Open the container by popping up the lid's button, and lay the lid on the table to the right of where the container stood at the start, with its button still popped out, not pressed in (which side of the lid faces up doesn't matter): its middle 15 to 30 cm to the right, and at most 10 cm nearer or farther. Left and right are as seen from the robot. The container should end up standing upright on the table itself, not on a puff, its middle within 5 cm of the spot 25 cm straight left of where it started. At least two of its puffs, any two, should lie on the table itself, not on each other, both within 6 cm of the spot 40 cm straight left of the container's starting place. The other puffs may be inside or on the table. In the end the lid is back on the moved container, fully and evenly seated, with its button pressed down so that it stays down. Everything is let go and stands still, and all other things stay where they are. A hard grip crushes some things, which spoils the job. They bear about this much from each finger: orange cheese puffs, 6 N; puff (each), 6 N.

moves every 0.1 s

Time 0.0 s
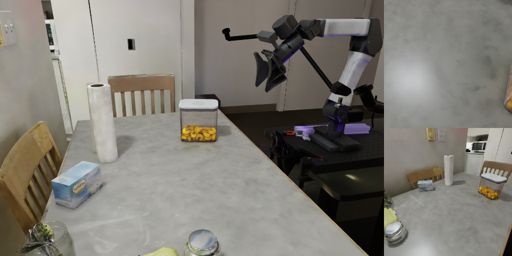C523 R562564508426565481475500597074

R492502509500502500493
R484504517500504500493
R466508535500508500479
R452513548500511500485
R442517556500512500472
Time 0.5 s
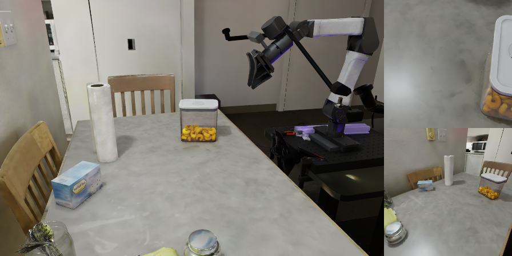C523 R552566521424565490487501599040

R440517557500511501491
R442514552500510502472
R443510549500509503491
R456507536500506503487
R467506526500504502506
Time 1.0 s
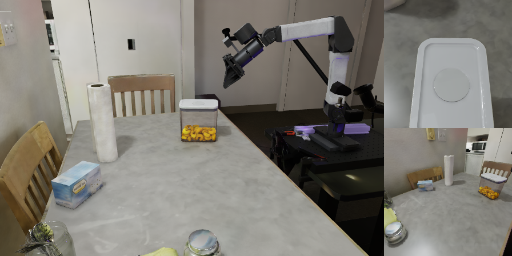C523 R533570541423564502504501600014

R483506512
R491505504
R495506500
R496507499
R496507499
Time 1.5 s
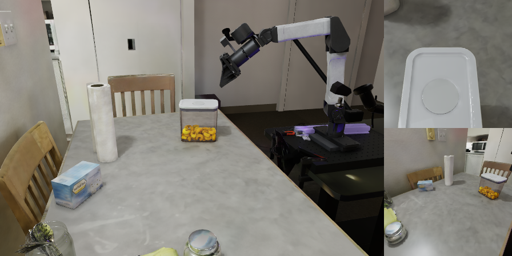C523 R529570544422563504506501600009

R497507499
R499506500
R500503500
hold
hold
R487504500
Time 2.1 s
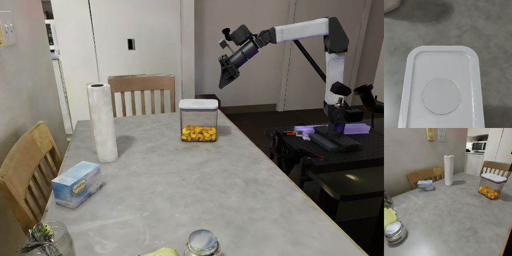C523 R529572544423563503505501600009

R474507500500501501500
R458513500
R449518498
R447518496500501502500
R449516495500501504500
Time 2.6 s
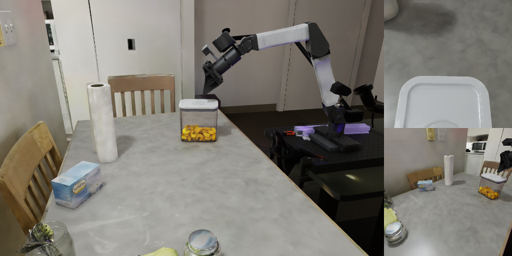C523 R511579544423563502503501600009

R469521497500501503500
R485525498500502501500
R517553497498502486500
R541584495497502472500
R552592493496502466500
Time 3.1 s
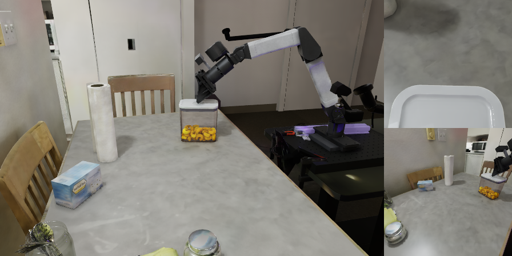C523 R506587544423563501503501600009

R560596493496503462500
R560594493496503462500
R561592493496502462500
R548571494497502470500
R535551495497502477500
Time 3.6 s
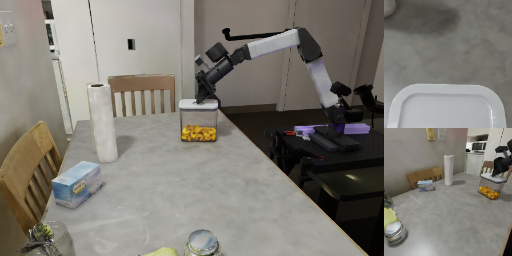C523 R506587544422563502503501600009

R523520496498502486519
R512490497499502494520
R509478498499502495540
R507470502500503497540
R502475503500503500533
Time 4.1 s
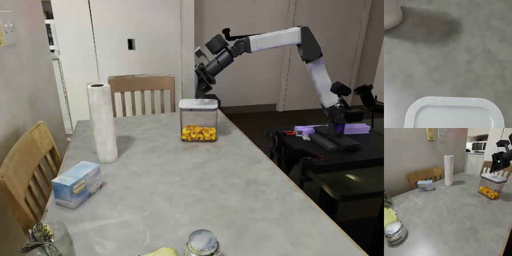C523 R505580543422563501502501600062

R498486503500503502511
R499508503500503500500
R499519503500503501500
R504532502499503497500
R512543502499503493500
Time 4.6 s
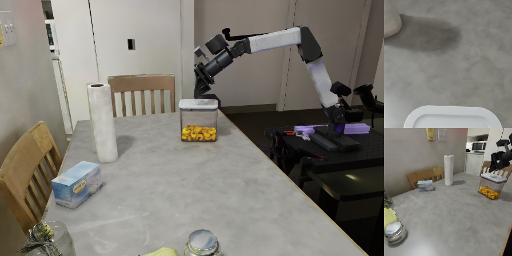C523 R504581543420561501502501600074

R510529501499503494500
R506516502499503497500
R503506502
R503506502
R504507502
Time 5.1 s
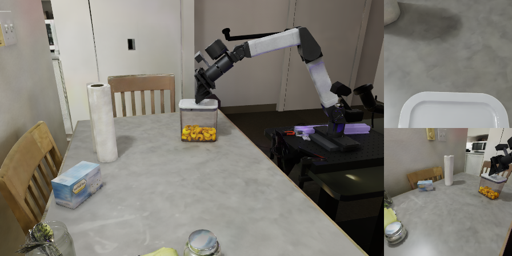C523 R505584543422562501502501600074

R505507502500502498500
R505507501
R504504501
R502500501
R502500501
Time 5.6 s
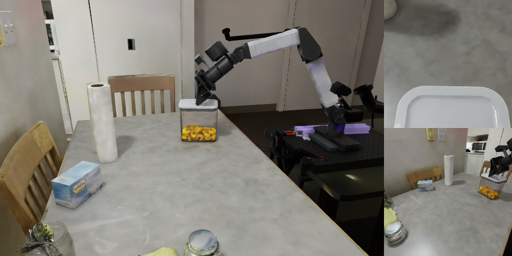C523 R505586543422563502504502600074

R502500501
R502500501
R502500501
R502500500
R502500501
R502500501
R502500501
hold
R504500500500501499486
R505500500500501499486
R505500500500500499460
R503499499499499500465
R501498497499499500472
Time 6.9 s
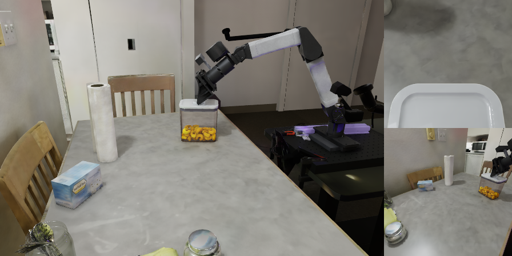C523 R506587544423564504506501600046

R501498497499498500475
R501498497499498500475
R501498498499499500475
R498485497499498503490
R497471498500499505490
R497459498500499503490
R497448498499499502490
R496434499500498504490
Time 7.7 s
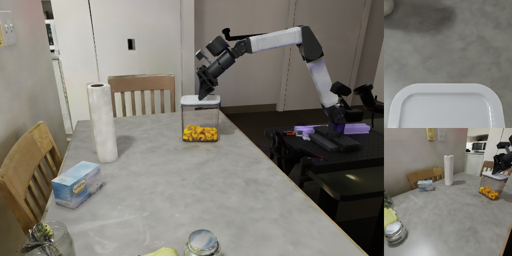C523 R508579543424565504505501600046

R496433500500498506490
R499449516500499507490
R501465532501500507490
R507482556501503506490
R512485573502506507490
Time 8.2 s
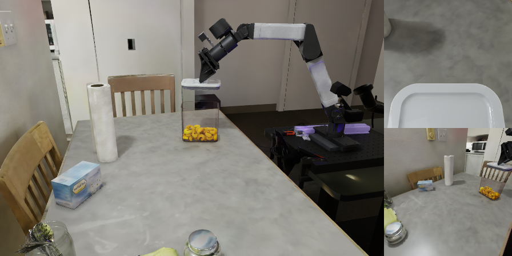C523 R510566554422563505508502600046

R514484581503507508490
R515481579504507509490
R504478571505506513490
R496481564507505515490
R480496551507503516490
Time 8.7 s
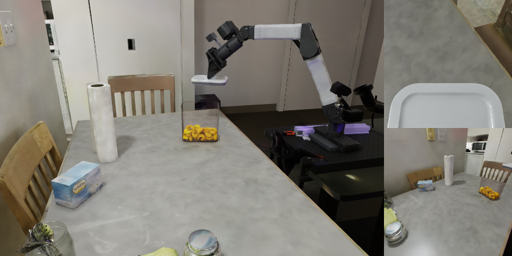C523 R520570586424563518524501597046

R466510539507502516490
R454531526506499514490
R448550519505498512490
R449564515503498509490
R451566512502498507490
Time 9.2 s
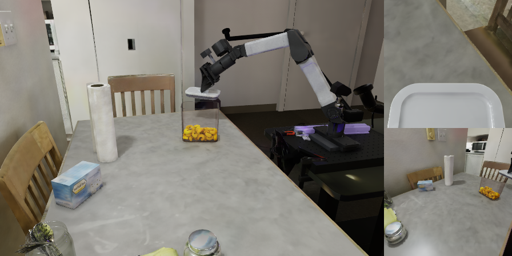C523 R511591595423560521526500597046

R456553508503498508490
R461539506503498509490
R470523505504499510490
R476514505504499510490
R487520501501500505490
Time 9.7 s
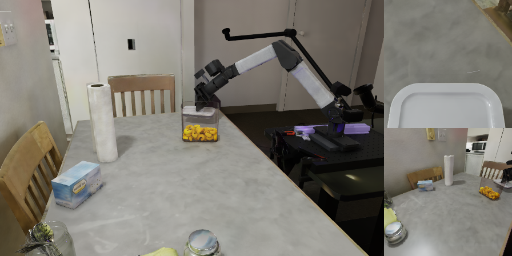C523 R507612595424563519524501597046

R495530498499500499490
R495525498
R493517498
R492508500
R489501500501500504490
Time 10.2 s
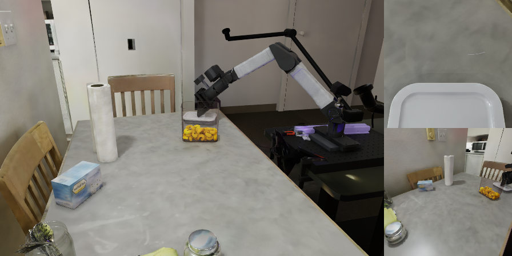C523 R508618594427566517524502597046

R490501500501500504490
R489501500501500504490
R490501501501500503490
R491501501501500503490
R494500501
R496500501
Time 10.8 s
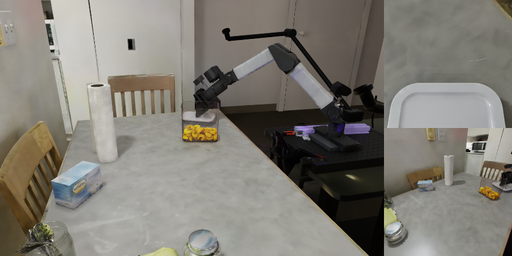C523 R506619594425564518524501597046

R497500501
R498500500
hold
hold
hold
hold
